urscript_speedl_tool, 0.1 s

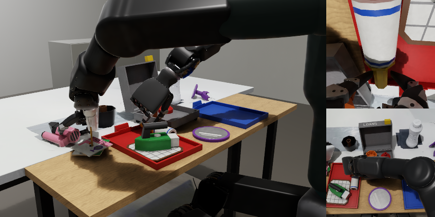R -38 323 872, -19 91 37, -74 11 -66, 26, tips 20 73 204, 17 118 202, 3 69 135, -20 76 137, -43 84 138. L -271 326 819, -76 63 16, 52 44 73, 41, tips 6 82 186, 9 144 182, 20 97 133, 42 104 129, 65 111 125. Camera 349, 0 29 96, 100 0 0

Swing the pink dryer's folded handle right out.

speedl(in_tool([0.030, -0.005, -0.095, 0.03, 0.02, -0.06]), a=5) # right
rq_move(149) # right
set_thumb([0.001, -0.015, 0.002]) # right
set_index([0.002, 0.023, 0.003]) # right
set_middle([0.000, 0.000, 0.000]) # right
set_ring([0.000, 0.000, 0.000]) # right
set_little([0.000, 0.000, 0.000]) # right
speedl(in_tool([0.059, -0.035, -0.061, 0.00, 0.00, 0.00]), a=5) # left
rq_move(255) # left
set_thumb([0.000, 0.000, 0.000]) # left
set_index([0.000, 0.000, 0.000]) # left
set_middle([0.000, 0.000, 0.000]) # left
set_ring([0.000, 0.000, 0.000]) # left
set_little([0.000, 0.000, 0.000]) # left
